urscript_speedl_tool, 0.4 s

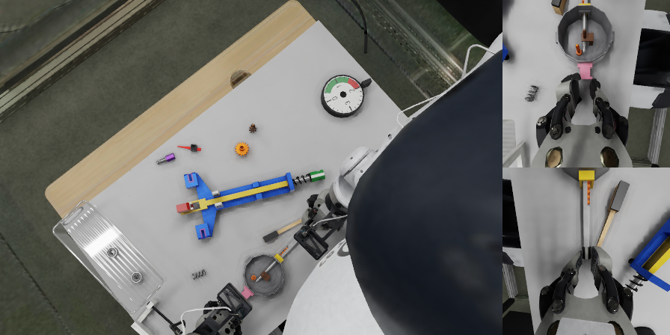R 141 1064 69, -34 89 -31, -71 -3 70, 16. L -31 1061 -109, 46 74 48, 72 0 -69, 16. Camera 1082, 0 98 18, 100 0 0

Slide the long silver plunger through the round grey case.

speedl(in_tool([0.033, 0.001, 0.016, 0.00, 0.00, 0.00]), a=5) # right
rq_move(229) # right
speedl(in_tool([0.000, 0.000, 0.000, 0.00, 0.00, 0.00]), a=5) # left
rq_move(223) # left
